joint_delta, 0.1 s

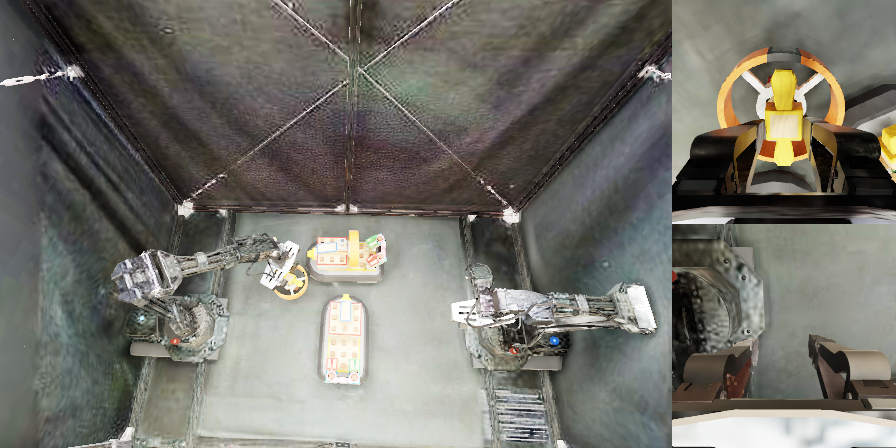R joints -1 -45 45 0 89 89, 1 -333 200, -1 1 -100, 0 100 1, 45. L joints 32 -1 33 -6 54 -118, 152 182 81, -4 -10 -99, 89 -46 1, 31. Camera -219 19 1228, 44 2 -90, 3 -100 0

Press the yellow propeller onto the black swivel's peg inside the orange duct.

R500500500500500500501 L497510500504502498469
